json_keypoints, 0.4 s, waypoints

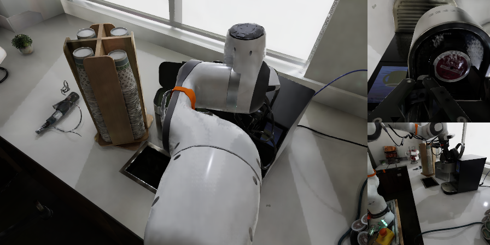R 666 42 311, 22 -6 -97, 28 96 0, 49. Camera 139 -6 866, 61 27 -75, 41 -91 0
{"arm": {"points": [638.7, 49.3, 427.4, 655.7, 8.3, 310.6, 675.4, 74.9, 310.8]}}

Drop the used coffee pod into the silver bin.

{"arm": {"points": [626.5, 66.6, 493.5, 655.4, 31.3, 379.2, 669.0, 84.4, 379.4]}}
